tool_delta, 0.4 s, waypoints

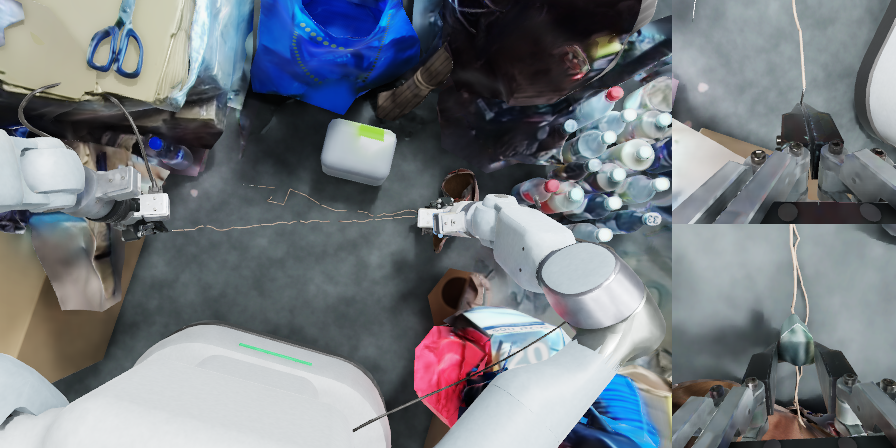R 225 1158 92, -28 95 11, -5 -13 99, 27. L -335 911 43, 21 96 -21, 15 -24 -96, 2. Camera 1203, 0 100 6, 100 0 0

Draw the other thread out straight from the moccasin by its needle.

R561501501500504500473 L500500500500500500498
